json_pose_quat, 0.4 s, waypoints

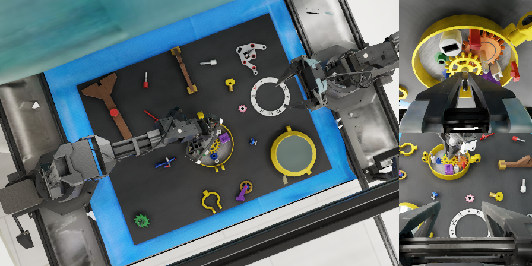R -4 -247 204, -1 82 -57, 100 2 0, 56. L -52 -7 52, -20 -16 -97, 65 -76 -1, 8. Camera -108 43 1361, 7 -2 -100, -35 -94 0
{"right": {"position": [-0.004, -0.247, 0.204], "rotation": [0.331, -0.620, -0.632, -0.327], "gripper": 0.056}, "left": {"position": [-0.052, -0.007, 0.052], "rotation": [0.042, 0.930, 0.343, -0.122], "gripper": 0.008}}

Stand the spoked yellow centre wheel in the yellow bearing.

{"right": {"position": [-0.004, -0.248, 0.203], "rotation": [0.326, -0.623, -0.634, -0.322]}, "left": {"position": [-0.052, -0.006, 0.051], "rotation": [0.038, 0.931, 0.343, -0.119], "gripper": 0.021}}
